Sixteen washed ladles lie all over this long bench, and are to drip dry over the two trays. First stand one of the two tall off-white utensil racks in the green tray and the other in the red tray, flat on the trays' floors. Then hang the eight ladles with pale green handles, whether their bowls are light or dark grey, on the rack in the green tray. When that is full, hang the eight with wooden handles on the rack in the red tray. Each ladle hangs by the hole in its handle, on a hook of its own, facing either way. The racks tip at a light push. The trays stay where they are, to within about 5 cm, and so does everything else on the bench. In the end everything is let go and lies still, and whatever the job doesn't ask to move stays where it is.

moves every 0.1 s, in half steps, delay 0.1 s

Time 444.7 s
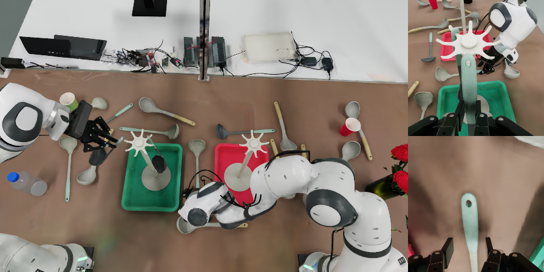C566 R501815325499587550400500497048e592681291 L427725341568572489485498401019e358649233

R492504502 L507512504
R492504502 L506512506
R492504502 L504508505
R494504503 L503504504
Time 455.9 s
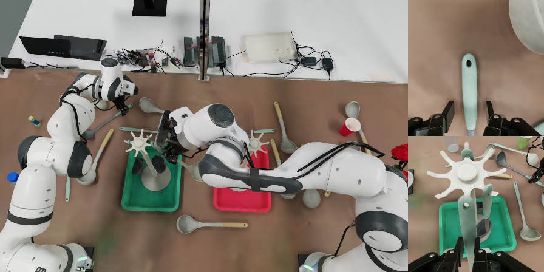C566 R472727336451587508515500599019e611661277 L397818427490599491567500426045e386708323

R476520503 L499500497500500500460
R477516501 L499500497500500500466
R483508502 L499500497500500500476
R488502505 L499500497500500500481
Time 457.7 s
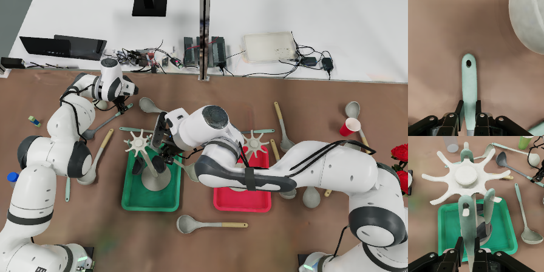C566 R469730336451587507515500599019e609663279 L397818427490599491567500426019e386708322

hold
R503502499500500500518 L501464498
R503502499501500498518 L504430497501504498490
R503502499501500498518 L518380500506514492490
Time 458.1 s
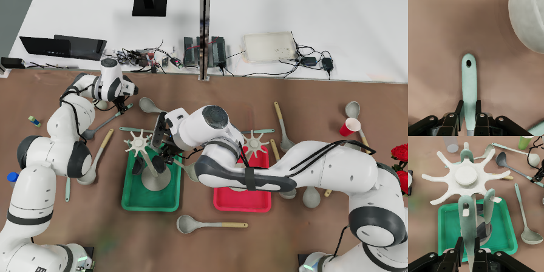C566 R469729336451587507515500599022e609663279 L397817427490599492567501426019e386706322

R503502499498500499511 L530340498513524484490
R507498499 L550350483516540474490
R512494499499502497500 L563378466520554466490
R530494507498512492500 L564386434516566461490
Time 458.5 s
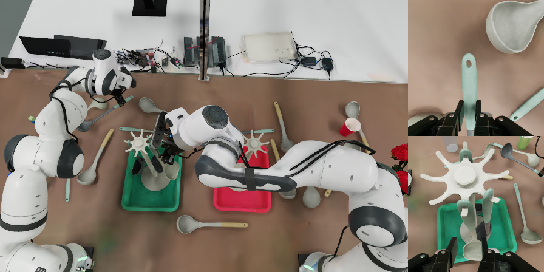C566 R469730336451587508515500599037e609663279 L401799429497600500557502418019e384693317

R548496516498524487500 L558380411513574462490
R582512534493544478500 L551364391511578463490
R607528545492560468500 L549348381510578464490
R624544552489570465511 L549344377507578461490
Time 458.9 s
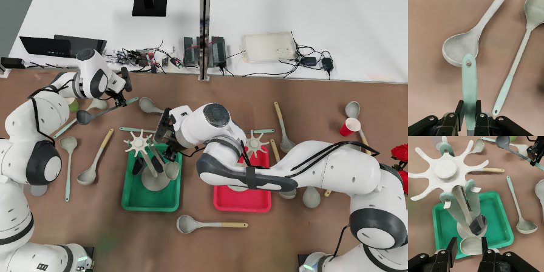C566 R474730340456589511529502596037e609662278 L411783418517598503523499403019e378676306

R628552554486574463511 L553346374504576462490
R630558553483578468509 L553352370497576458490
R630560553481578472500 L555354371494576456490
R628560554479578475500 L555356371489574456490
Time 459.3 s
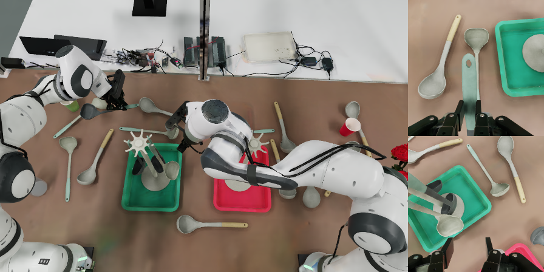C566 R492739350476596517562502578048e609661276 L420762400537593493484499401019e372663292

R628560554476578476500 L554358372488572455490
R624558552475578480500 L551360373482572457490
R618558551471578482500 L548360379478572457490
R609560551468578488500 L544368392474568459490
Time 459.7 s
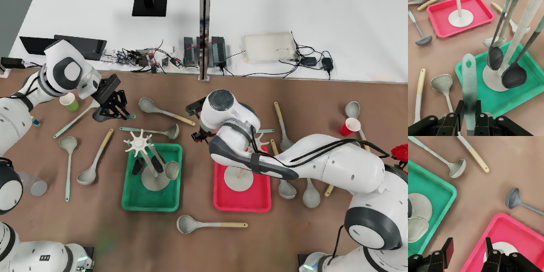C566 R512748360493599513589500546048e610662278 L428744377549581469449498414019e370658285

R602562547464578490500 L541378406472564463490
R594564545461578497500 L531406433477550470490
R592564544461578502500 L525432457481540476490
R589566545460578506500 L517458480486526484490
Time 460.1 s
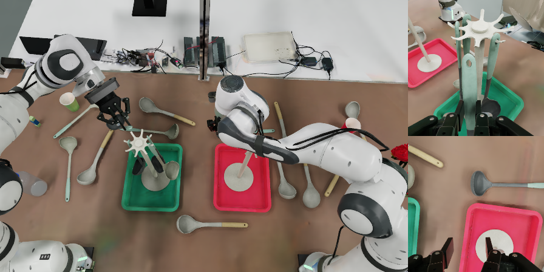C566 R529757370501600502600498507048e611666284 L435729359548567444425499434019e370658286

R588568542462580507500 L510472494490516488490
R587572541465580511500 L505478507495510493490
R583576540468580513500 L501478512497506494490
R580580538472580515500 L499476515498504495490
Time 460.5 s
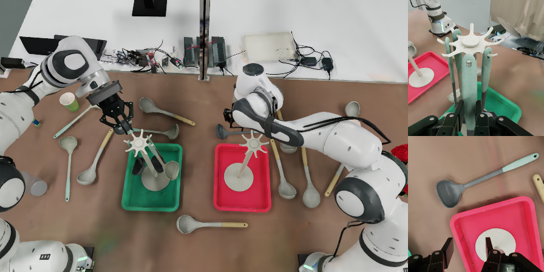C566 R545768379497599488594499467048e615671292 L437729354547563438420499440019e370660288

R576584540475582516500 L496474516
R574590539479582518500 L496474516
R576596536482584517500e537520524 L495474518
R576598531485584519500e538516518 L495474518
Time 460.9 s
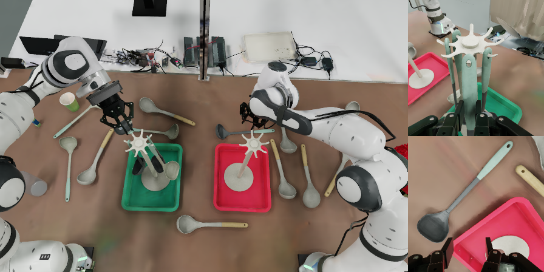C566 R559780389484597483572500431048e621676298 L437729354547562437420500440019e370660288

R577598530485584519500 L497476519
R571594524488580519500 L499480520
R568590520490576519500 L501486516
R552580514491564518500 L502490510
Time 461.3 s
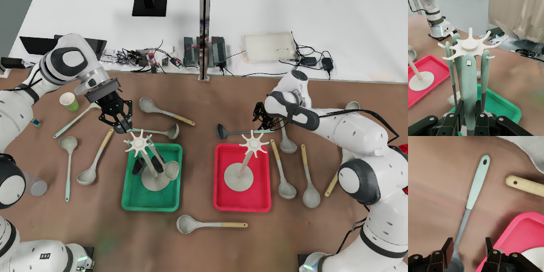C566 R573795397471595489538501407048e626679301 L437726355547561436419501441019e369661290

R539570507492554516500 L502494505
R519552499493538512500
R505538491494524511500
R493524487495514509500
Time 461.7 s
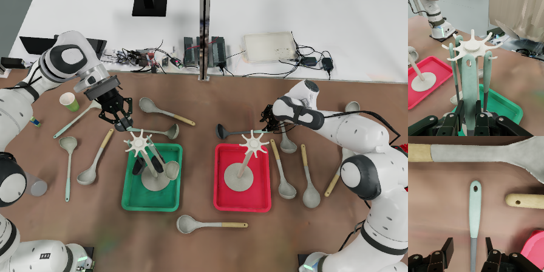C566 R581806401464593496513501401048e630683304 L437725357547561436419502441019e369661291

R490514485494510508500 L499502497
R489506483494506506500 L499502497
R489504483494504506500 L499502497
R491502484496504507500 L499502497
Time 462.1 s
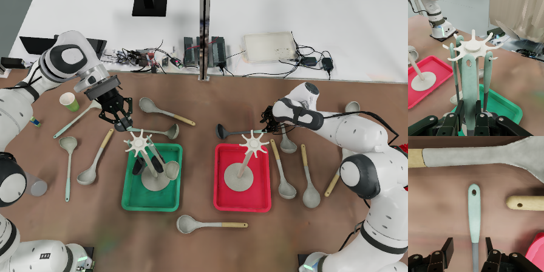C566 R582808402464593497510501401048e630684304 L437725357547561436419501441019e369661291

R491502484496504507500 L499502497
R489502483494504506500 L499502497
R491502484495502504500 L499502497
R493500487 L499502497
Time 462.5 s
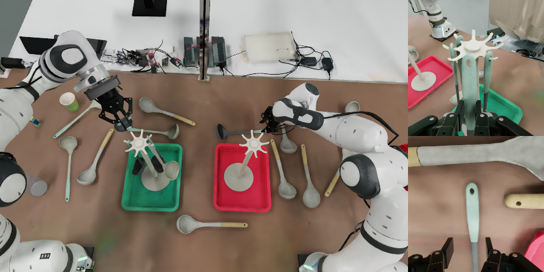C566 R581808401463593497508500400048e630684304 L437725357547561436419501441019e369661291

R495498493 L499502497
R497496496 L499502497
R499496497 L499504497
R501496498 L499504497
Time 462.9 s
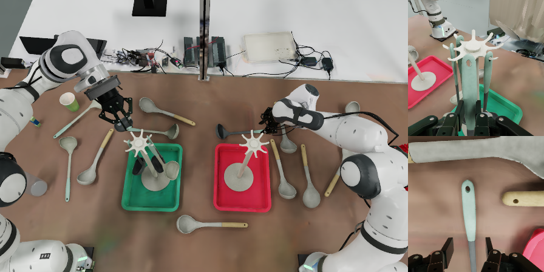C566 R580809400461592496508499400048e631683304 L437725357547561436419501441019e369661291

L499502497
hold
hold
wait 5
L497502501
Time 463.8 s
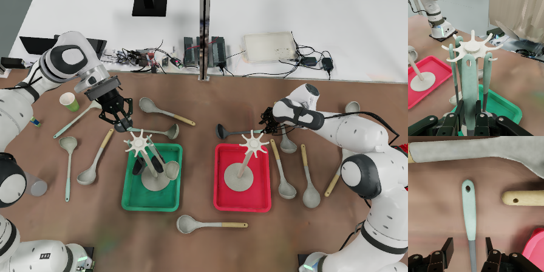C566 R580808400461592496508499400048e631683304 L437725356547561436419501441019e369661291

L498504504
L498502504
L498502504
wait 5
R503516504 L504504497
R504532505 L504508493
R505544507 L503510490
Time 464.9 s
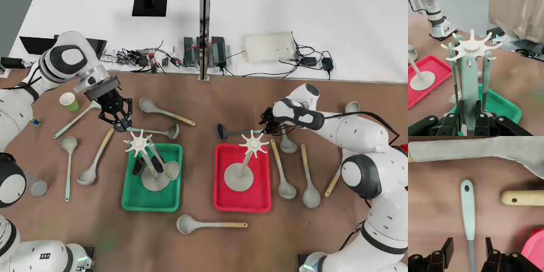C566 R580808399461592496508499400048e631683304 L437726356547561436419500441019e369661291

R503554511 L504508488
R501552514 L505504491
R499544520 L503502495
R496534520 L505500496
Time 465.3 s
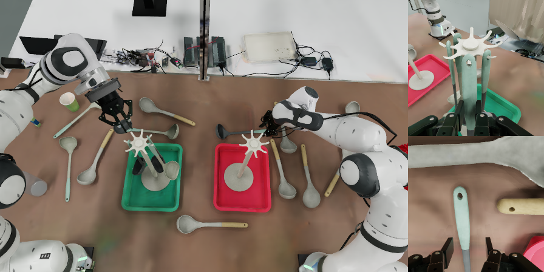C566 R581813397461592494509497400048e631685305 L437727355547561436420500440019e369661290

R496524520506502501500 L504500497
R496518520506502501500 L504500497
R496516520506502501500 L504500497
R494514520
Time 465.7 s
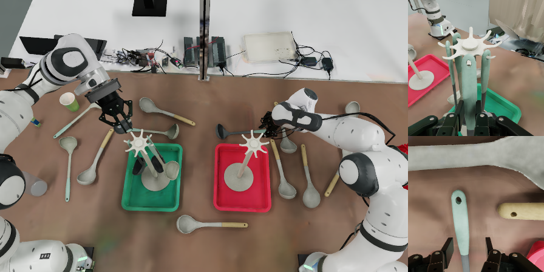C566 R581815397461592494509497400048e631686306 L437727355547562437419500441019e369660290

R495514518
R495514518
R495514518
R494514515
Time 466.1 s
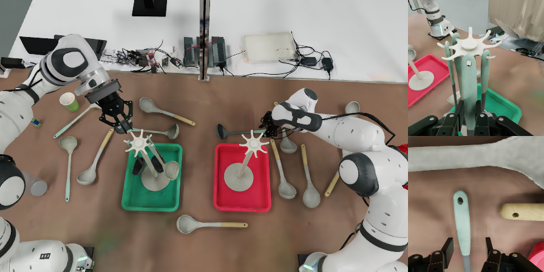C566 R581815398462592495509498400048e631686306 L437727355547562437419501441019e370660289

R493510512
R493504510
R494500508
R496496507
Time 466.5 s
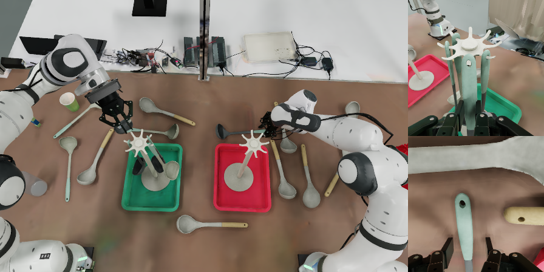C566 R581817399461592496508499400048e631688307 L437727355547562437419501441019e370660289

R498498504
hold
hold
hold
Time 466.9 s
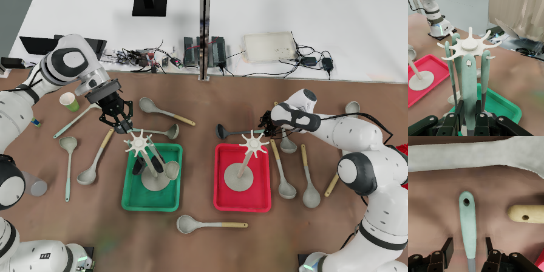C566 R581817400461592497508500400048e631688307 L437727355547562437419501441019e370660289

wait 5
R498498499497500501460 L507510490
R498498499497500501460 L517520480
R498500499497500501460 L515518481
R501500498498500499465 L511512483
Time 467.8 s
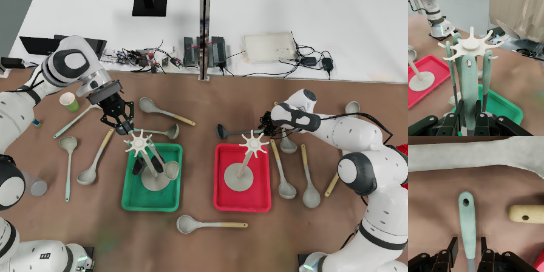C566 R581817400461592496508500400030e631688307 L439728354547561436419501441019e370660289

R501500498500500500475 L503504490
R501500498500502500481 L500500496
R501500498500502500481
R501500498500500500481
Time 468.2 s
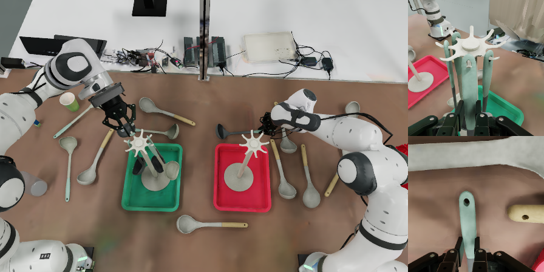C566 R580817400461592496508499400019e631688307 L439730353547561436419500441019e370660288

hold
hold
hold
hold
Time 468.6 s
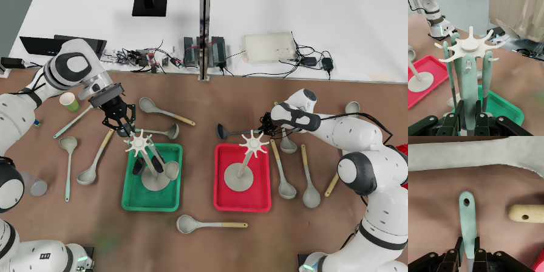C566 R580817400461592496508499400019e631688307 L439729352547561437419501441019e370659288

hold
hold
R498474499 L499500502499500502518
R496448498 L499500502500500500518
R483404493500494500490 L499500502500500500518
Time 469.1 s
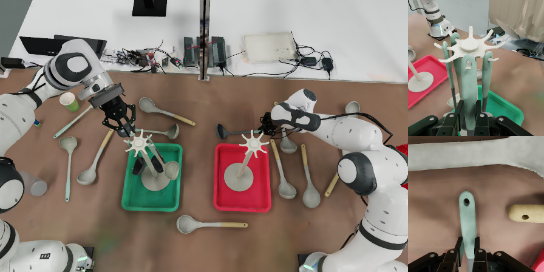C566 R580817400461592496508500400019e631687307 L439729352547561437419501441023e370659288

R470366489498490499490 L499500502500500500510
R446360478499478497490 L494496506502498501500
R426372468501470494490 L491494513501496503500
R413386454501460489490 L477496526508482506500
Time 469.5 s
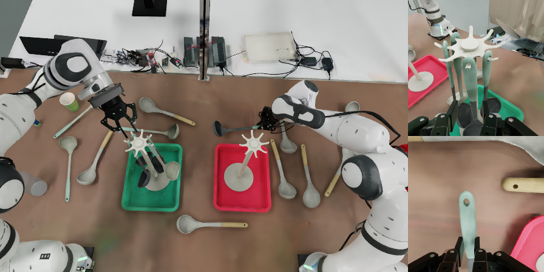C566 R574801399460591493515500401019e629681303 L439729352547562437420501441037e370659287

R408398447503452486490 L466500539512468511500
R407394437506444480490 L452510545518448521500
R411386433509440478490 L439518542520432526500
R414384423515434476490 L434526535519424533511
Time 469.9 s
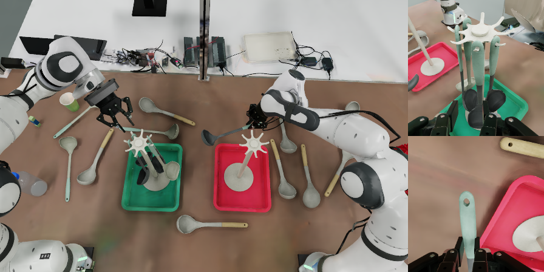C566 R558784390466593485539499408019e623675297 L435730360553569450430502429037e369657282

R415384417519432474490 L431532527518420534511
R414390409524428472490 L432538521513418536507
R414396407527428471490 L433542519511418535500
R410404405531428471490 L432546518506418535500
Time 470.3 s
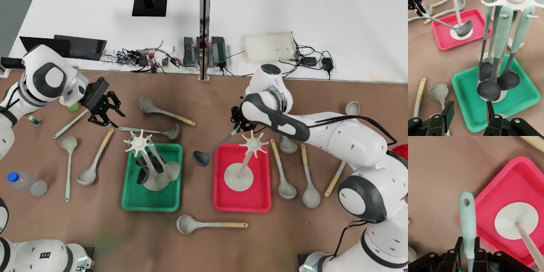C566 R541768376482597483568500427019e616669290 L425734369555581480463502407048e370651267

R410410405535430473490 L428550521502418535500
R408416404538430475490 L422554520496418537500
R409420402542430477490 L420556523494418537500
R412422401544432480490 L422556524490418536500
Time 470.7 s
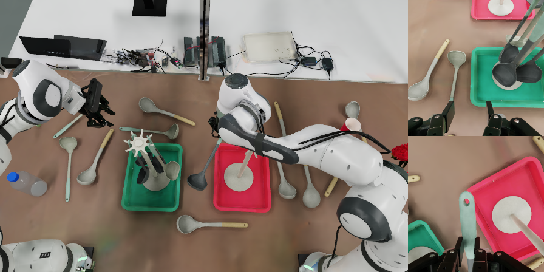C566 R523754361497600495590501456019e609663280 L414740374545589503504501400047e371649256

R412422401548432482490 L423554525489418533500
R410422405549432488490 L424554523487418529500
R405422407551432493490 L424554523486418527500
R398424410552432500490 L424556523485418524500
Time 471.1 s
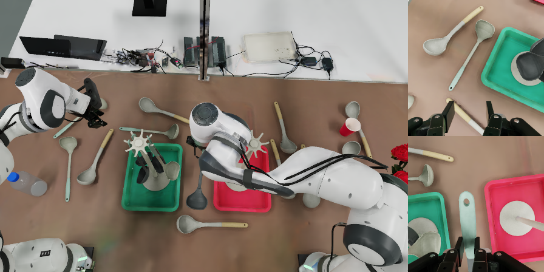C566 R505742343502599516599500490019e605659269 L403747377528595514545500411047e372648254

R395426413551430502490 L428558525484418521500
R389430419551428507490 L431560527484416517500
R383434422549426510490 L434562531484416514500
R385446435544430512490 L437564530483416511500
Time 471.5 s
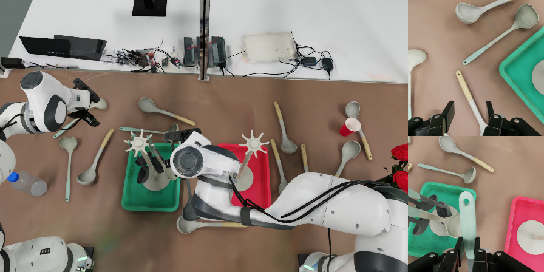C566 R486732328490593536597501525019e605656260 L391754379512598515578500438047e372649257

R390454446538436513490 L438562533482416509500
R412472469530450511490 L440560536483416507500
R429484485524460510490 L441558539481414506500
R449496498517472507490 L442558537480414503500
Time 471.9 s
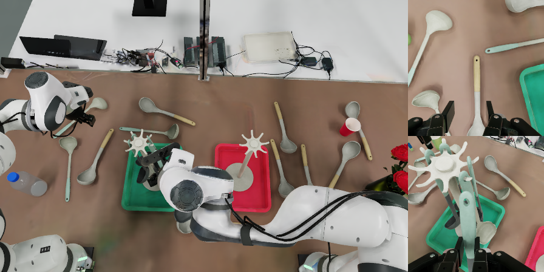C566 R471726319472585545586501552019e604655257 L380762381503599511597500477047e370650264

R460504506512480504490 L441558534479416500500
R471504507510486503490 L438558531478416499500
R477502506507490504490 L437558530476416499500
R479496505507492504490 L437558530477416497500
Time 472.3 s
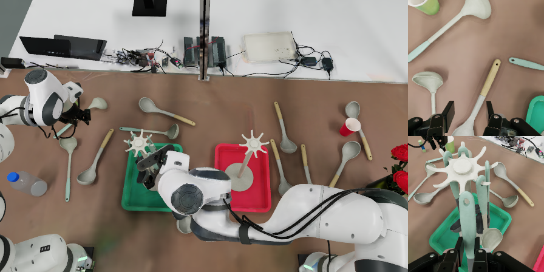C566 R467727319468583546581500558019e603656258 L371770384501600504598499520047e366652273

R482492504507494504490 L438558531478416495500
R484490505507494504490 L440558532479416493500
R484490505505494503490 L443558531480414491500
R485490503505494503490 L449556532481414485500
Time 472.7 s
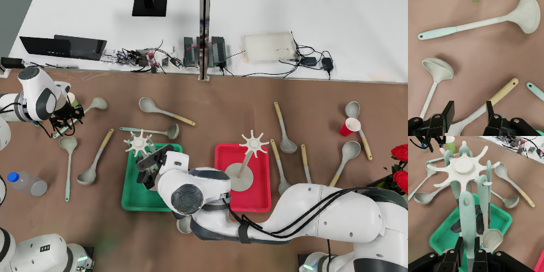C566 R467727319467582546581500559019e603656258 L361778387503600497580499560047e361656281

R486492504505496503490 L454556532482414483500
R489494503 L453556534485414481500
R492498502 L454556535485414481500
R496498503 L455554537488414480500
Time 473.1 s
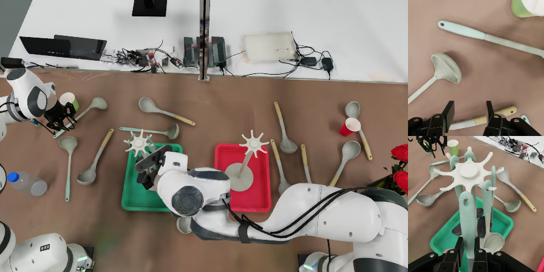C566 R465726319465581547580499561019e602656259 L352785389512599495547499588047e356661288

L456554540491414479500
L456554545495414479500
L455556546497414480500
L453556545499414481500
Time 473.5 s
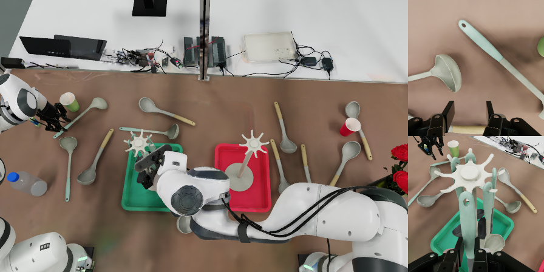C566 R465726320465581547580499561019e602656259 L344792393523597499505500600047e351664293

L455556546501414480500
L458556546503418481500
L461558540504422484500
L467556532503432486500
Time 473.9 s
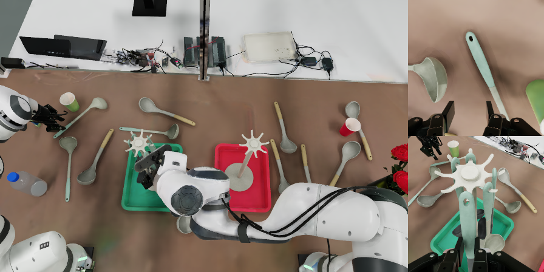C566 R465726319465581547580499561019e602656259 L335798398529595513462499593047e347668296

L474554527502440488500
L486548522503456490500
L493542517502468492500
L502532513501482494500
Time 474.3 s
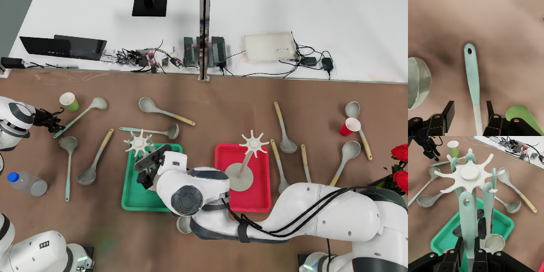C566 R465726319465581547580499560019e602656259 L330805401528593524438499578047e345670298

L508524511500488496500
L510518512500494496500
L512514511500496496500
L512512511
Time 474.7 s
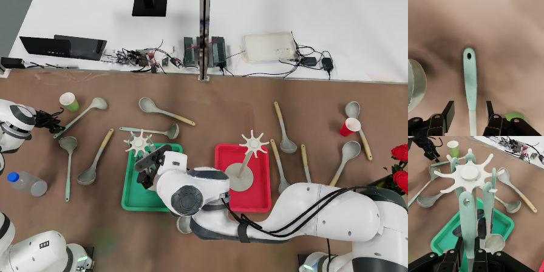C566 R465726319465581547580499560019e602656259 L329807402527593525434499575047e344671299

L512512511
L512512511
L511512510
L506510510
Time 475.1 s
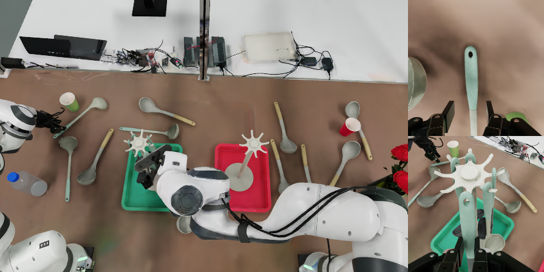C566 R465726319465581547580499560019e602656259 L330808402528593525433500574047e344672299

L502504508
L498500508
L499498506
L498498504
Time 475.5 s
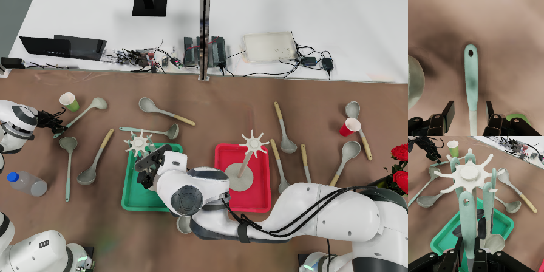C566 R465726319465581547580499560019e602656259 L330809403529592526432500574047e343673300

hold
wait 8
R498504504 L500514500
R496506507 L497528501
R495508509 L499540502
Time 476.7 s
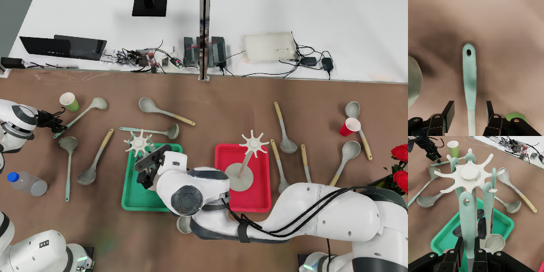C566 R465726320465581547580499560019e602656259 L330809403529592526432501574047e343673300

R495508509 L496544507
R494508508 L494538511
R493508505 L493530512
R492506502 L494520508
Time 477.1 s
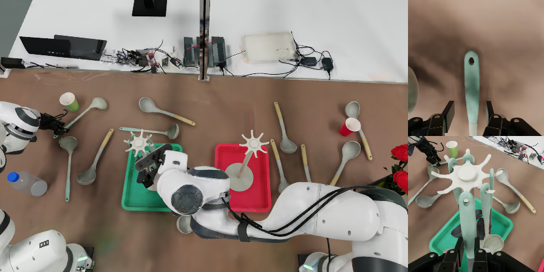C566 R465726320465581548580499560019e602656259 L331815402530592524432503573047e342676302

R492506502 L496512503
R492506502 L496504503
R492504502 L496500503
R492502502 L495500502
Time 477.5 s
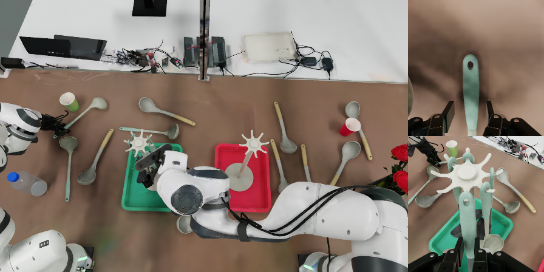C566 R465727320465581548580499560019e602657259 L331817402530592524432503573047e341677303

R492500502 L495500502
R494496503 L495500502
R495496502
R497498501
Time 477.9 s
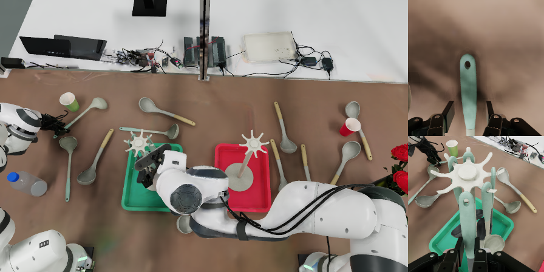C566 R464727321465581547580499560019e601657260 L330817403529592525432501574047e341677303

L500502496
L502500496
L502500496
hold
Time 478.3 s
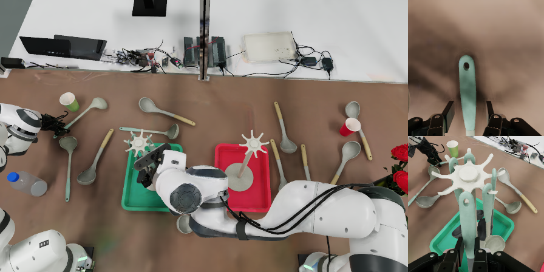C566 R464727321465581547580499560019e601657260 L330817403529592526433500574047e341678303

hold
hold
R493512510 L500498500500500500460
R484522521 L500498500500500500460
R485522519 L500498500500500500460
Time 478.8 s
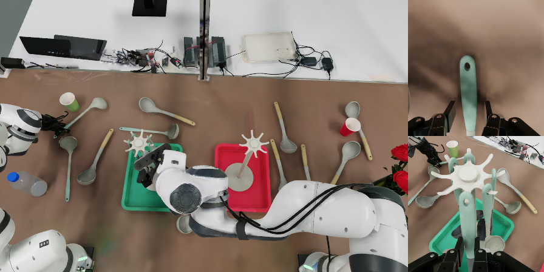C566 R464728321465581548580499560019e601657261 L330817403529592526433500574039e341678303

R485516515 L500498500500500500466
R489508508 L500498500500500500476
R494500503 L500498500500500500480
R497498501 L500498500500500500481
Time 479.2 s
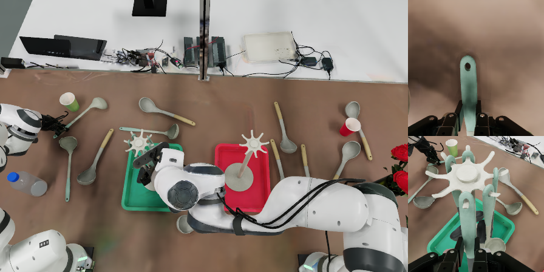C566 R462730323465581547580499560019e599659263 L330817403529592526433500574019e341678303

L500498500500500500481
hold
hold
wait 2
R500500500500500500518 L501470498500504500490
